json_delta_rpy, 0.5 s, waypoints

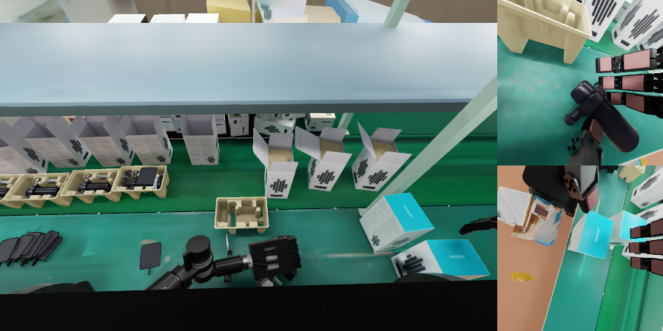R 235 -689 323, 26 85 -46, 77 -47 -44, 100, tips -35 87 164, 25 194 214, 20 220 190, 21 239 159. L 326 -131 55, -45 -55 -71, -81 58 7, 34, tips -25 -97 158, -20 -155 167, -35 -159 131, -39 -165 95. Base. Camera 114 -1 938, 61 -2 -79, -3 -100 1

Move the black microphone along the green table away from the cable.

{"right": {"position": {"x": -0.3, "y": 0.4, "z": -0.1}, "rotation": {"roll": -0.4, "pitch": 0.2, "yaw": 0.0}, "grip": 0.85, "thumb": {"thumb_x": -1.5, "thumb_y": -0.6, "thumb_z": 0.1}, "index": {"index_x": -0.3, "index_y": -0.2, "index_z": -0.2}, "middle": {"middle_x": -0.1, "middle_y": 0.0, "middle_z": 0.0}, "ring": {"ring_x": -0.3, "ring_y": -0.2, "ring_z": -0.1}}, "left": {"position": {"x": 0.1, "y": 2.0, "z": -6.0}, "rotation": {"roll": 0.2, "pitch": -0.2, "yaw": -0.1}, "grip": 0.26, "thumb": {"thumb_x": 0.4, "thumb_y": -0.3, "thumb_z": -0.7}, "index": {"index_x": 0.1, "index_y": -0.2, "index_z": 0.2}, "middle": {"middle_x": 0.6, "middle_y": -0.2, "middle_z": 0.1}}, "base": {"forward": 0.1, "left": 0.1, "turn_left": 0.0}}
